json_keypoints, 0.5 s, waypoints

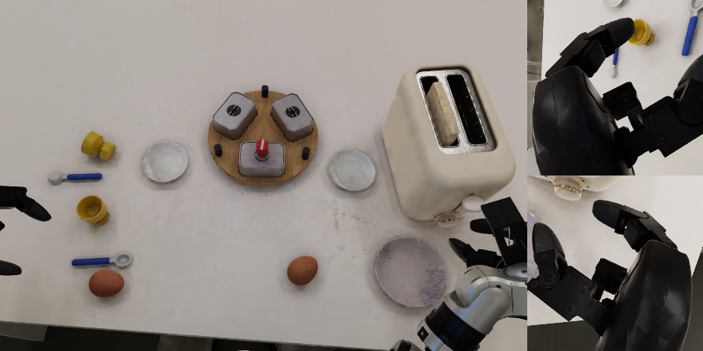R 273 -311 69, 43 56 -71, 61 -76 -23, 47, tips 3 57 132, 0 113 129, -40 44 61. L 204 325 137, -13 -73 -67, -97 25 -9, 63, tips -7 -48 133, -8 -122 135, -41 -42 56. Camera 50 -8 677, 45 3 -89, 6 -100 0
{"right": {"points": [221.6, -377.6, 154.8, 252.1, -285.3, 76.8, 293.1, -336.2, 61.5], "thumb": [2.8, 56.7, 132.5], "index": [0.5, 113.3, 128.6], "middle": [-40.2, 44.5, 60.8]}, "left": {"points": [219.4, 413.1, 217.1, 164.1, 335.3, 133.4, 244.4, 314.9, 140.6], "thumb": [-6.8, -47.7, 132.7], "index": [-8.0, -121.6, 135.5], "middle": [-40.8, -41.8, 55.8]}}

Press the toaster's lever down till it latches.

{"right": {"points": [210.6, -351.3, 239.3, 265.5, -287.0, 149.6, 293.3, -336.7, 149.0], "thumb": [2.9, 57.3, 132.4], "index": [0.7, 112.3, 128.4]}, "left": {"points": [219.4, 413.1, 217.2, 161.6, 336.0, 133.2, 246.9, 314.2, 140.9], "index": [-7.8, -121.0, 135.5]}}
